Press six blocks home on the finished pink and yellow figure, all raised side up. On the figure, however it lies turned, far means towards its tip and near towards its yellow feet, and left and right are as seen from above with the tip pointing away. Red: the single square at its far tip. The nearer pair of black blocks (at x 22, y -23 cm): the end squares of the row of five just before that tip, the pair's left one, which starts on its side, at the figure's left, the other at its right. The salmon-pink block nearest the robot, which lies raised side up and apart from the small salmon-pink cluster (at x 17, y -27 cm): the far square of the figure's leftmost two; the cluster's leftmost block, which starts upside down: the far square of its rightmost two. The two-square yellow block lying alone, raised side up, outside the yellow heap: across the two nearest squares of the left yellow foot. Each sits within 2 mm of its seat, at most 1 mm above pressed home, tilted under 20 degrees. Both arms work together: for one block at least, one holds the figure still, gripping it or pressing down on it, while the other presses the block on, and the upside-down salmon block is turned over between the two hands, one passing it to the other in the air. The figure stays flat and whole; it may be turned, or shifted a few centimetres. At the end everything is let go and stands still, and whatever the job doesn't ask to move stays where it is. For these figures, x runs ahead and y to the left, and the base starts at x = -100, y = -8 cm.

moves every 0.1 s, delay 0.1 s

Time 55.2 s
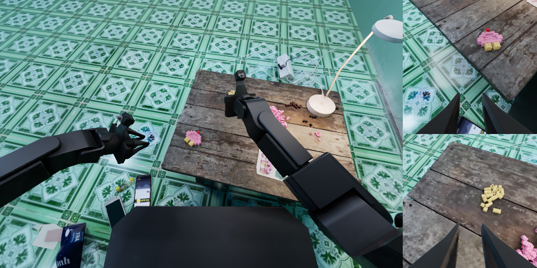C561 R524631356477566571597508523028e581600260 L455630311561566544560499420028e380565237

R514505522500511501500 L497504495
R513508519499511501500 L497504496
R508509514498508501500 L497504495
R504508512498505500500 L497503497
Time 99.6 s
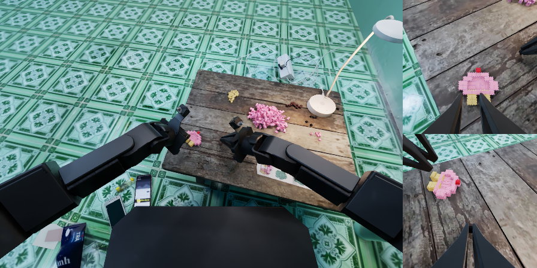C561 R515641320431556547558502582006e608590254 L486636321546574550573501432022e403586252

R499506498501500499500
R500506500
R500504499
R501503500
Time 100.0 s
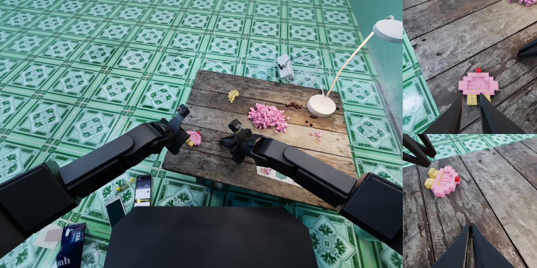C561 R515643320432555548558501581006e607590254 L486636321546574550573501432022e403586252

R500501500500500499514
R500501500500500499513
R500500500501500500509
hold
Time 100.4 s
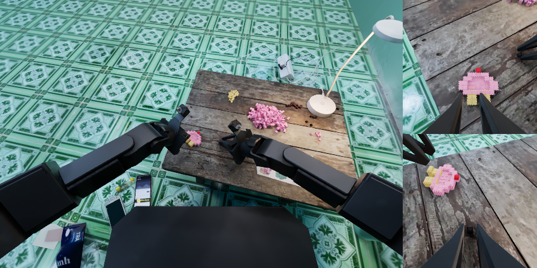C561 R515643320432556548558500581017e607591253 L486636321546574550573501432022e403586252

hold
hold
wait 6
R500496500
R500492500
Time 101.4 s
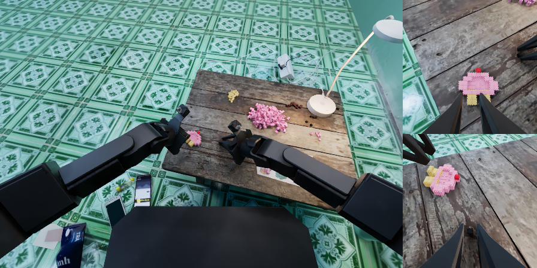C561 R516643320433556548558500581017e607591253 L486636321546574550573501432022e403586252

R499490500 L505497500
R499489501 L510493499498500500500
R504485502500501500505 L524488498496500500500
R508480504499502500505 L538485497496500499500
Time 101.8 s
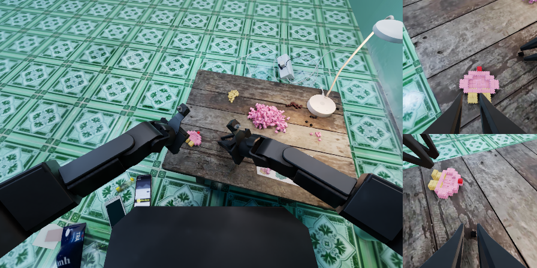C561 R514641319433556548558500582018e608590253 L486636321543576548574500433022e404586253

R515477506499504500500 L548488495496501497500
R522477510500505499500 L546494494495501498500
R522479509500505500500 L539500494495501500500
R528483510499506499500 L536504495497501501500
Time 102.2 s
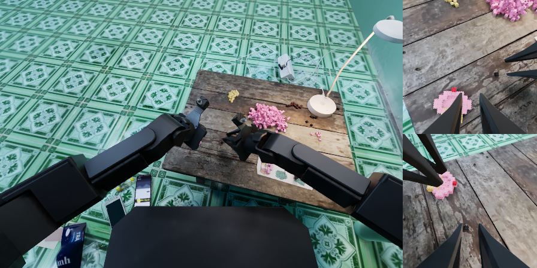C561 R519635320436559549561500579021e612588252 L502630321545578543575493435022e415591258

R534485510498507499500 L532510496497500502500
R535487510498507499500 L528513495496500502500
R537490510498507498500 L520512497498500502500
R536492510498507498500 L513511499499499502500
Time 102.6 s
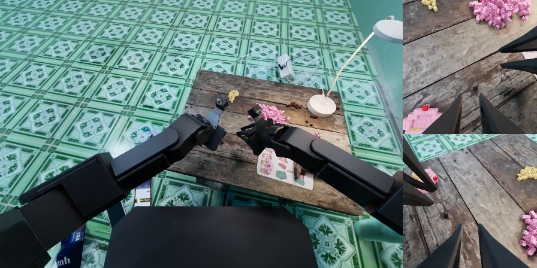C561 R531632323442562553568501573021e618583250 L513632320544580540576491435022e425594262

R540494510498508498500 L510513498499499503500
R527495508499505499500 L509510497
R527496507498505499500 L506509496
R533496509497507499500 L502508498
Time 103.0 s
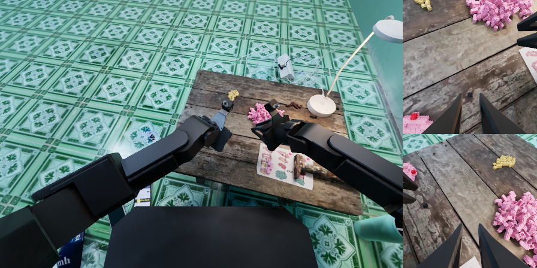C561 R542630326448565555574501568021e623579248 L517634320543581540577491436022e429595262

R544496513498509497500 L501510498500499502500
R533497510499506498500 L502508497
R530500509498506498500 L504509496
R535501510497507498500 L504510495
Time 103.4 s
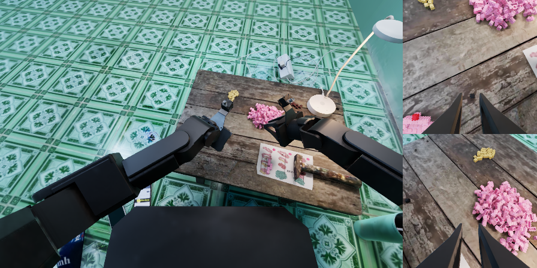C561 R553630329454568557578501562021e626575247 L516634321541581541578492438022e429595263

R545499514497509497500 L503512495500500502500
R536499512498507497500 L503510495
R532497514499506498500 L504511493
R535497516498507499500e504495498 L503511494500500502500
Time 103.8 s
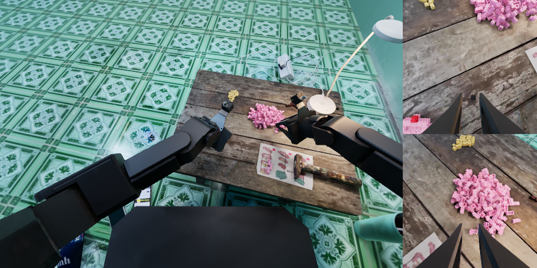C561 R564631331460572557583502556021e629572246 L516635321541581542578493438022e430596262

R546496519498509497500e506492499 L503513494
R535495516500508498500 L504511492
R532498514499507498500 L503510493499500501500
R535496518499507498500 L503509494
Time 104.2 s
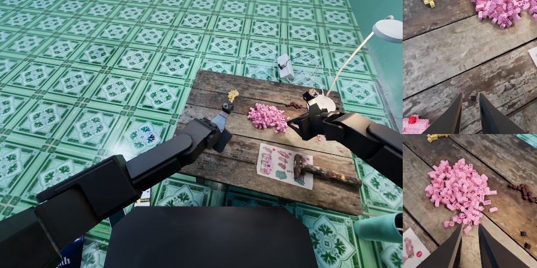C561 R575633334467575557587501549021e630571245 L516637321539581543579494439022e430596262

R543495523499508497500 L503510494500500502500
R544495524499509497500 L503510494
R539496521499508498500 L504511493
R530497517499506499500 L503510494499500502500
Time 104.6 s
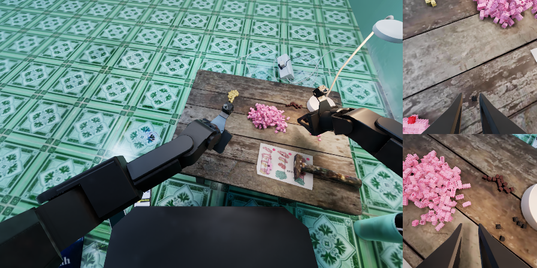C561 R587635339474579556591500542021e631569247 L516638321538581544580495440022e431596262

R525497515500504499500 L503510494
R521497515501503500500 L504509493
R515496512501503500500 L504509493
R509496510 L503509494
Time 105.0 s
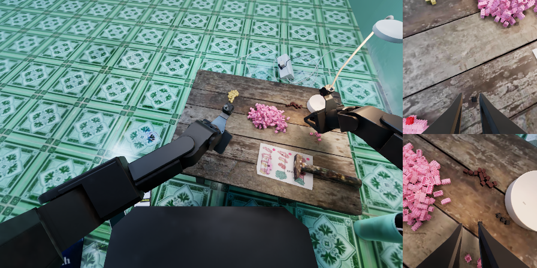C561 R594638342477580555592499539021e631568248 L516638321537581544580496440022e431597262

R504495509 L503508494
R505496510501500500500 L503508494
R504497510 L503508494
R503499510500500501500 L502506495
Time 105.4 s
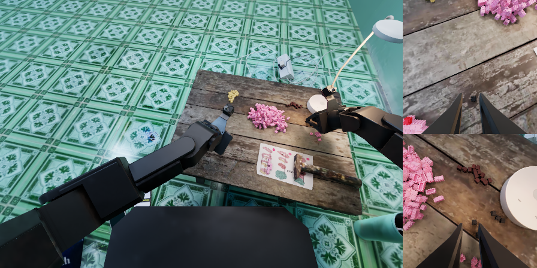C561 R596638342478581555592499539021e631568249 L516639321537582544580496440022e431597262

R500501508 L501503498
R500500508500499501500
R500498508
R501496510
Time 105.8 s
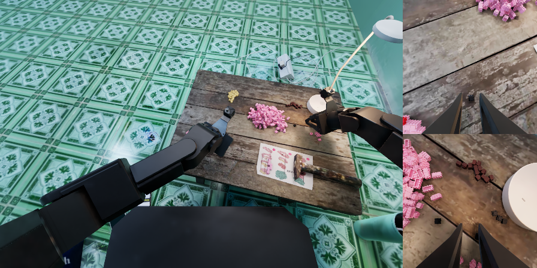C561 R596641342477582553591500541021e630568250 L517640320537582543580496440022e432597261

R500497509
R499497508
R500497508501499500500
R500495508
